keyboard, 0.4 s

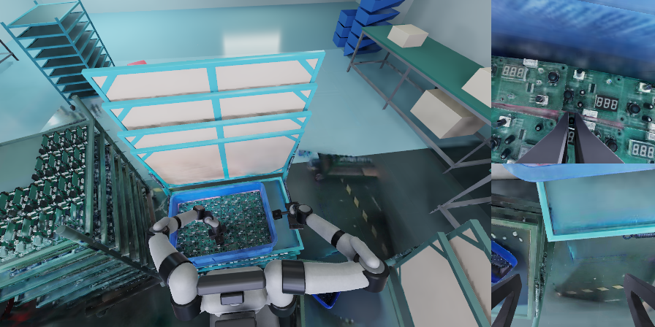R 227 1006 408, 2 100 3, -7 -3 100, 89. L -161 1180 342, 18 83 -53, -94 -1 -33, 5. Camera 1218, -1 79 62, 100 2 0

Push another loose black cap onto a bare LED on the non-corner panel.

L> a46 r2 s29 e5 x4
